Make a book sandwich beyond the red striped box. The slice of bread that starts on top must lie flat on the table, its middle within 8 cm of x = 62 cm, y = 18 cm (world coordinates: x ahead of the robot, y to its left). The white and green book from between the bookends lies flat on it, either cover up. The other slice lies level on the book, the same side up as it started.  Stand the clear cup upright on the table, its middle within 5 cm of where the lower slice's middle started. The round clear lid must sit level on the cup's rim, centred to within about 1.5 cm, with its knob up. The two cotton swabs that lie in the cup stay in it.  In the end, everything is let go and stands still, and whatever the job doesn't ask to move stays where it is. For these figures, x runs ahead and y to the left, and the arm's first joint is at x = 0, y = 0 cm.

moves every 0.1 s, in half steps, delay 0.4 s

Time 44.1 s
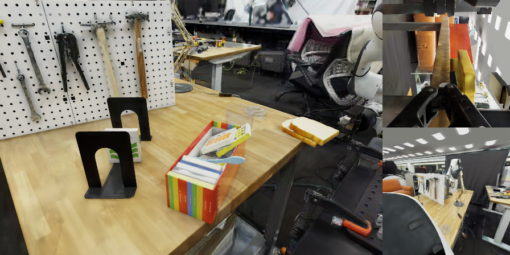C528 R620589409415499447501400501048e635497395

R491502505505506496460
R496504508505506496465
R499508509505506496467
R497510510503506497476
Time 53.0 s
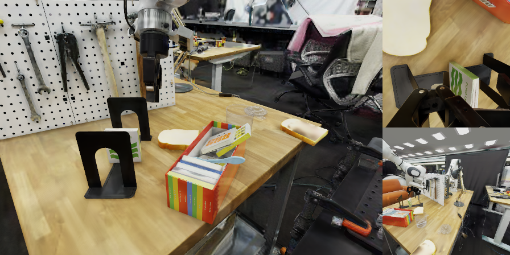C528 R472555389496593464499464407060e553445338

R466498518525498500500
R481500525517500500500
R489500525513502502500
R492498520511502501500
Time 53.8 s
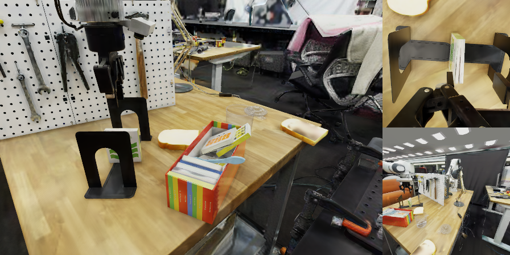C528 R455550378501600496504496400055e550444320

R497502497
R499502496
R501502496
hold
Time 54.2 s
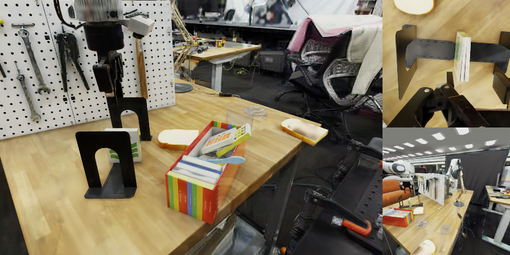C528 R454550380500600500504500400055e550444320

hold
hold
hold
R500518500
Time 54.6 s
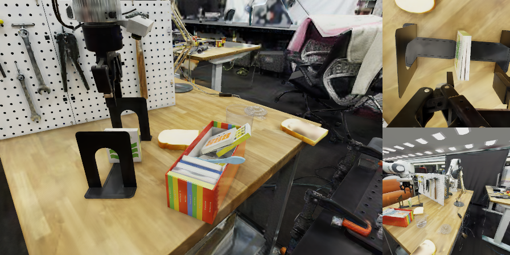C528 R453550380500600500504500400055e549445320

R498538501500498500500
R494576502
R491610505500496500500
R491614505
R489604506
R487586506495496504500
R485570505495496504500
R485546505495496504500
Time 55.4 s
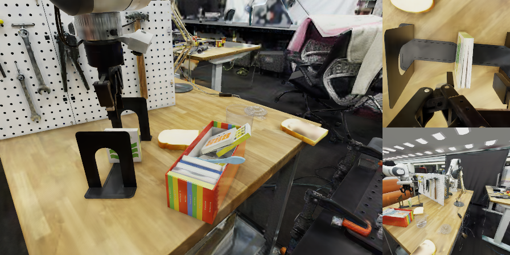C528 R453560379501600502505502400055e547448320

R486528503495496504500
R488510502495496504488
R489498499494496506488
R491492499494496506479
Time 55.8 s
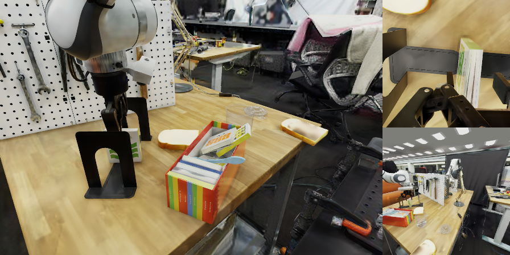C528 R454573379502600503504503400055e544455321

R495488498493496504488
R497490499493496504460
R497490499493496504469
R497490499493496504470
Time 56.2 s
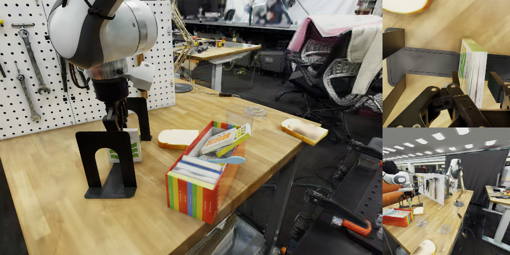C528 R454577380502600503504503400042e543457321

R497490497493496504479
R497490497493496504481
R499490498494496502482
R501490497496498501482
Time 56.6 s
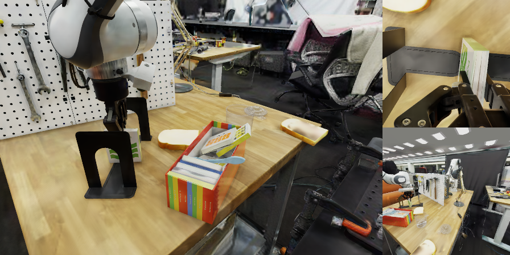C528 R453577380502600503504503400020e543457321

R501492497
R502496495
R504500494
R506502494
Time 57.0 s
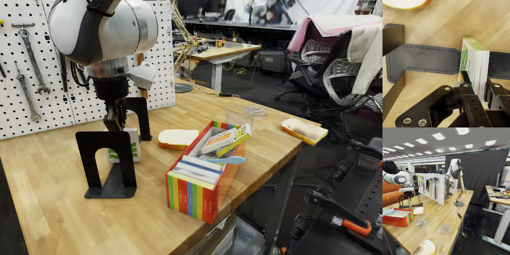C528 R453576380500600501506501400019e543457322

R506502494
R505500496
R506500498
hold
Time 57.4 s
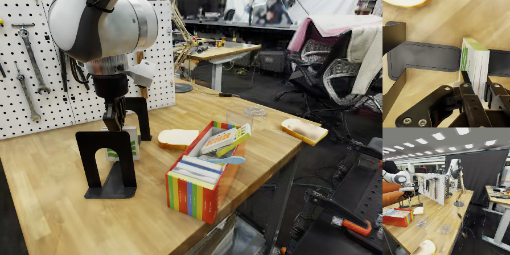C528 R452575380499600501506501400019e543457322

hold
hold
hold
hold
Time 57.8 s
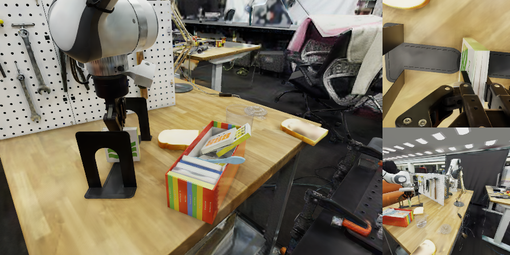C528 R453576380500600500506500400019e543457322

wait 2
R491480503
R483460506
R503442508488506502490
R525430511476512504490
R558436516456522509490
R586446517441528512490
R603458516429532516490
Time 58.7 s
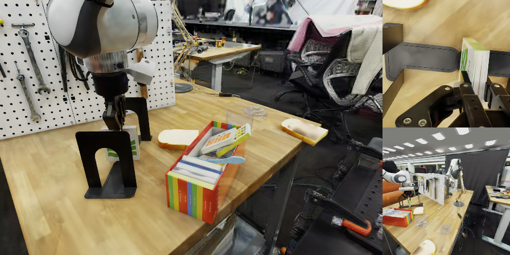C528 R453573379500600499506499400019e544455323

R608462512426532517490
R601470516426534517490
R591476519427534516490
R577494539431534515490
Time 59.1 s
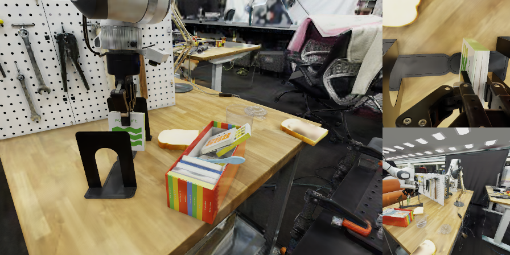C528 R461564381495597477496477403019e549448330

R568510557435532514490
R559534592447526512490
R550556622455522509490
R537576633466516505490
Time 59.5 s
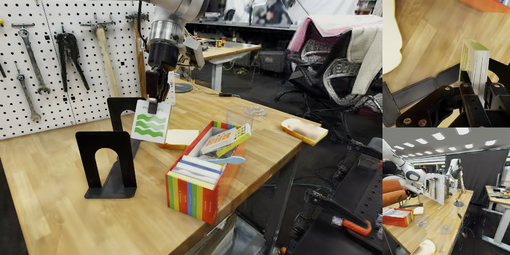C528 R477559384481580444483441421019e557443345

R527590633472512503490
R512604595483506500490
R497612558489502498490
R486600526494498496490
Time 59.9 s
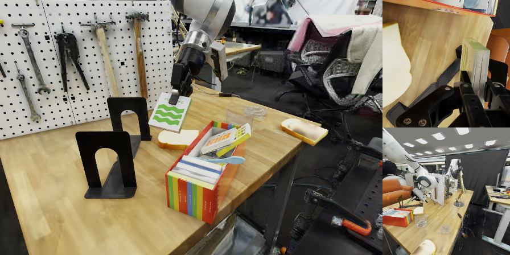C528 R489559395466560427479420444019e563450361

R482584510498498494490
R486560507498498494490
R491540511
R496530514500500494490
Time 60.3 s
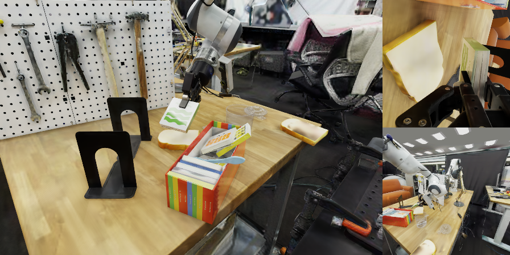C528 R493570409461552424479414453019e566466374

R498524513498502494490
R501524510497502492490
R503526509497502492490
R503524509498502494490
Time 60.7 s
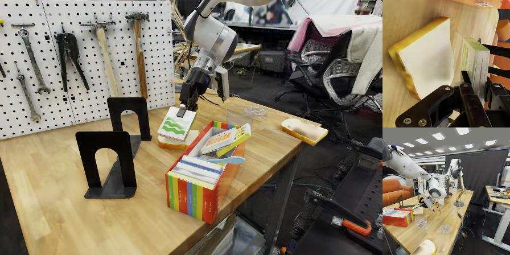C528 R491576409462551423480414453019e565473375

R503518508
R500508506
R498500505
R497494503
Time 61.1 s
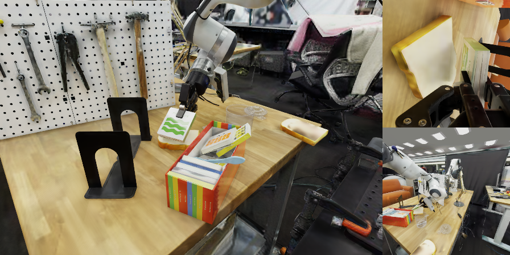C528 R491577409462551423479414453019e565474376

R498494501
hold
R503500497
R502500495
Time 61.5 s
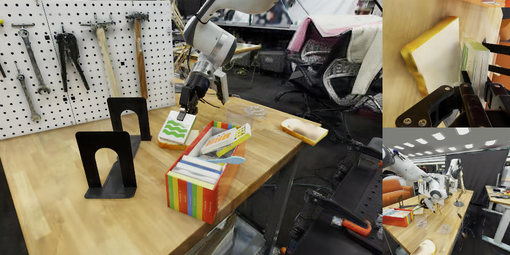C528 R491579410463551423478414454019e565477376

R502500495
R502500495
R502500495
R502500495
R501500496
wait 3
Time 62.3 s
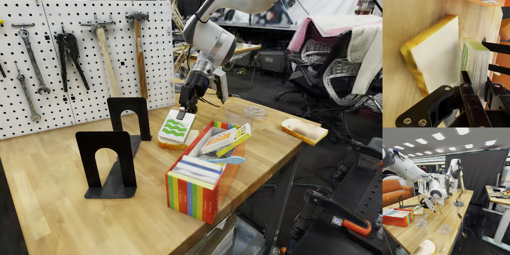C528 R491579410463552423478414453019e565477376

R501496502
R501496502
hold
hold
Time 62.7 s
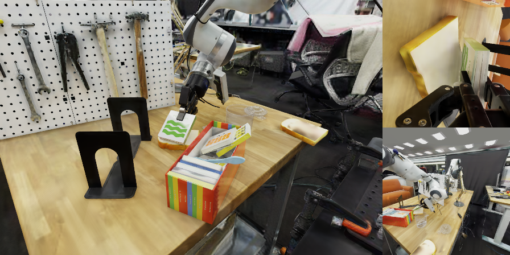C528 R491579410463551423478414454019e565477376

hold
hold
hold
hold
R500504500500500500514
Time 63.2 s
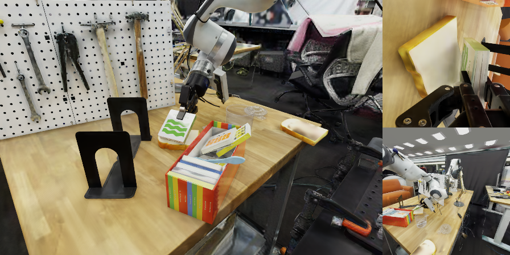C528 R491578410463552423478414454019e565477376

R500504500500500500508
R498506501500500500534
R498506501500500500526
R498508501500500500540
R498510501500500500539
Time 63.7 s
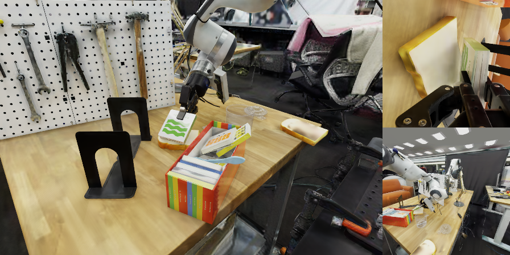C528 R491579410463551423478414454022e565476376

R505506515500500500531
R512504528502500499522
R518498540500500500513
R521492550
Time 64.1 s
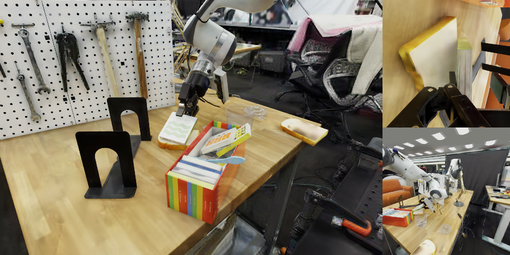C528 R491579410463551423478414454053e565476376

R521458543
R521428535497500499500
R544406529491514505500
R567390528485530512500
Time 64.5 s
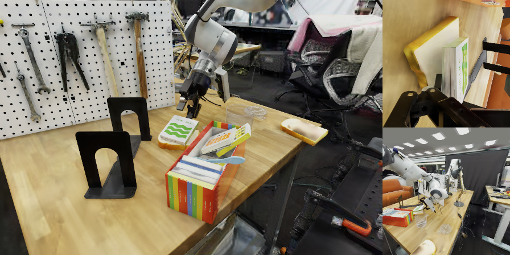C528 R492578412462552424477415453080e566476377

R604386526475546519495
R632388522471558527495
R654406513472554529493
R663422501475548526500
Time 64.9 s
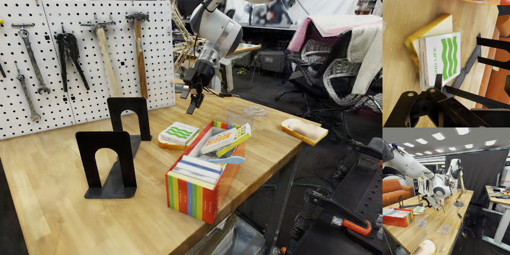C528 R496569419458551425478414454080e569472378

R666440490481534519494
R662452487488524515500
R662464485491516511493
R666472485494510508500
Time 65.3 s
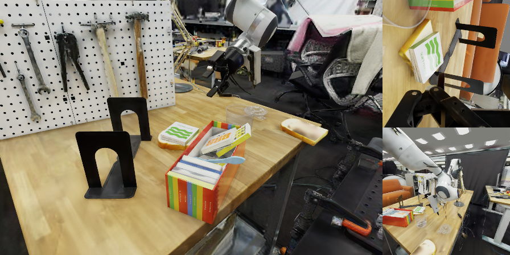C528 R515556425435538434478407469073e579456379

R671476488494506506494
R676478490495506504500
R678480494495504504492
R678482494495504504500
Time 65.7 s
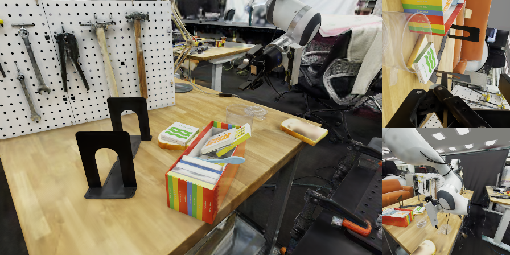C528 R541550425424529442481404478066e591447380

R674486495495504504493
R673492498493504504500
R660510498493504504494
R650530499492504507500
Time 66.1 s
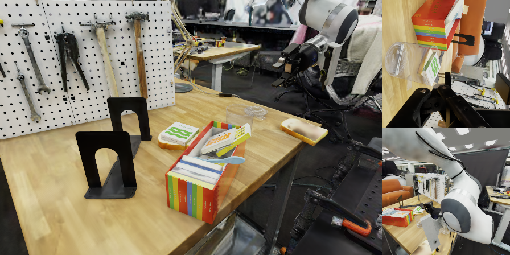C528 R568548424420526446482404481059e601445382

R631560499490504508500
R616580500490506508500e563608554
R599604500488506508500
R587618500487508511500
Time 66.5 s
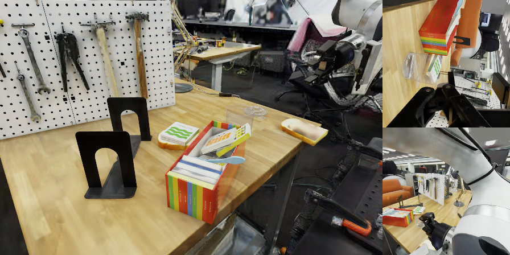C528 R593545423416523451483403483051e612446385

R573632504487510513500
R565638505488514515500
R561642506487514517500
R559642505487516517500
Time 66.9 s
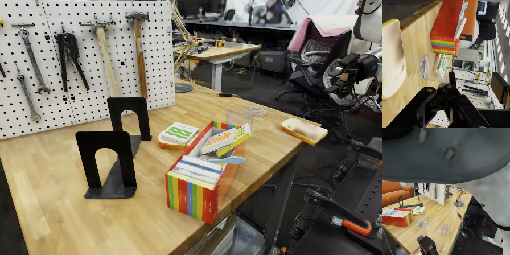C528 R610555421411519458485402487050e621455390

R544626504489512517500
R528610501491510516500
R496580499494504513500
R472558499495498510500
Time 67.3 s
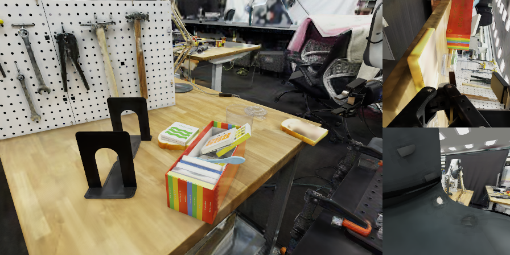C528 R619574420407514466488401493050e630472394

R469534502496494508500
R479520507498494505500
R492514507
R498512507
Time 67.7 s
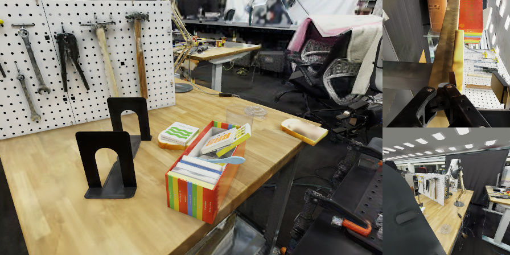C528 R622589418404508473492400497050e638487395

R502512506
R501514504
R501512504
R501508504
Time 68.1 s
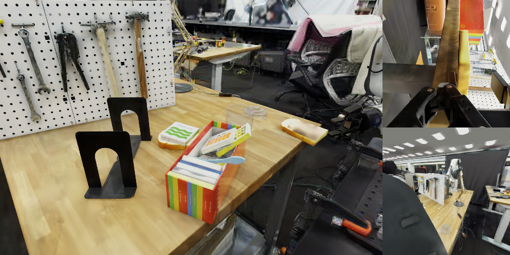C528 R619591418404506472494400497050e637489395

R501504504
R501498504
R503494503
R503494503
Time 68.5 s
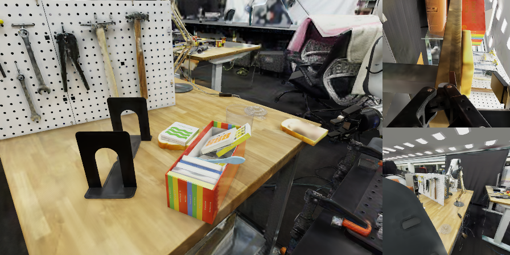C528 R619593418405507471494400497050e637491395

R501496502
hold
R497498499
R497498499
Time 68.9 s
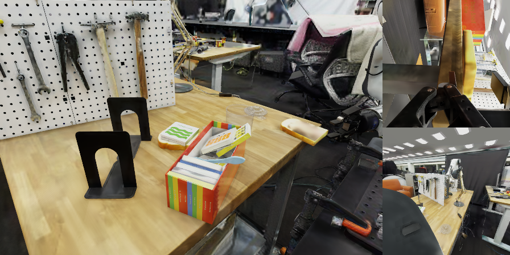C528 R619593419405505471495400498050e638493395

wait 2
R480500492
R462500488
R445502483
R435502478
R435502478502500495500
R440502478504500492500
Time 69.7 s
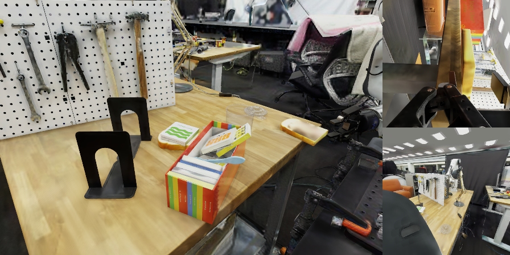C528 R619593419404504471496400499050e638493394

R459498485506502492482
R477494489508502491482
R491494492508502493460
R498498494508504493464
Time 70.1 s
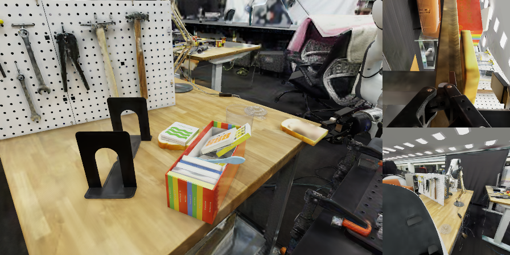C528 R611593417405501470498400501050e634492395

R500502494508502493472
R499504492508502493481
R500504494508502493484
R498504494506500494485
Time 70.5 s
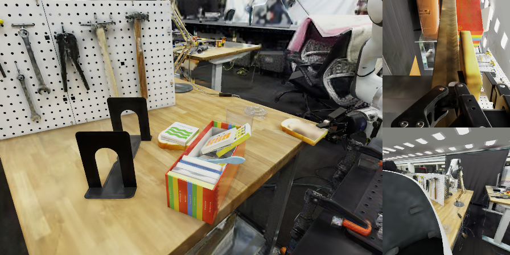C528 R607592416405502470498400502024e631489396

R498502494505500496485
R497502497
R499502496
R501504497
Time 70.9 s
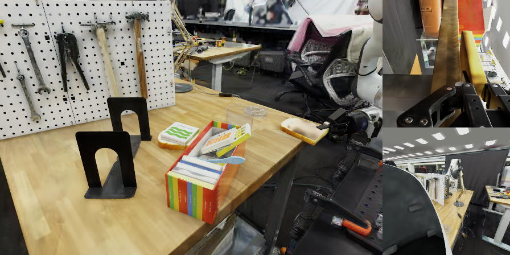C528 R607592416404503471496400500015e631488396

R501504497
R504504499
R504504499
R504504499
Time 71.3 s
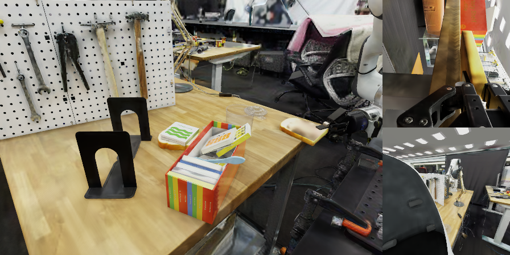C528 R606592415404505472495400498015e630486396

R504504499
R504502499
R502502499
R502502499
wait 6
R505476496
R508450493
R498408494501496497490
R484368497503492497490
R454330503506486494490
R431308509509480490490
R408304510511476488490
R395308509508476487490
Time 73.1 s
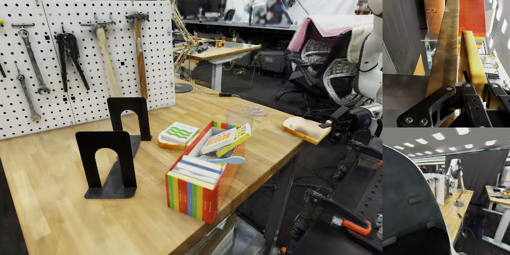C528 R608589415405507470493400498015e628482396

R380332507506480487490
R375356507504486488490
R363386509502490489490
R356406511501494489490
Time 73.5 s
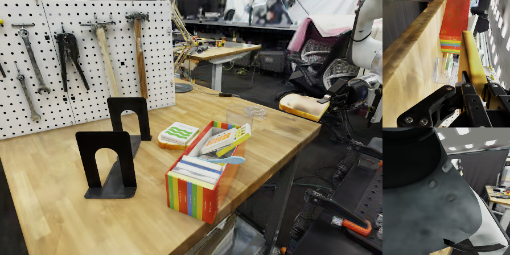C528 R601566418410514459489401490015e618464393

R343424518501498491490
R331434526500500494490
R326440530
R325440533499502496490
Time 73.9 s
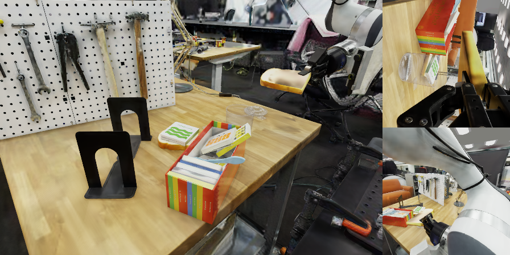C528 R582546422417521449485402484015e606447385

R327440538
R328438542499502496490
R334446540501500496490
R339454536501498496490
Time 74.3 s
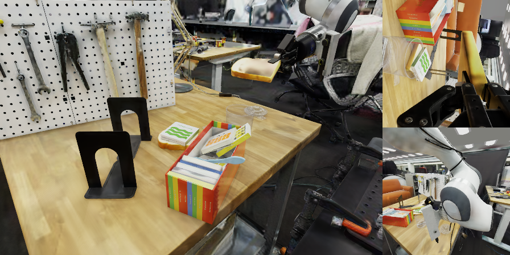C528 R558539426420525446482403482015e598441378

R355480520502492493490
R369506507503488490490
R391546485504484486490
R408576466505478484490
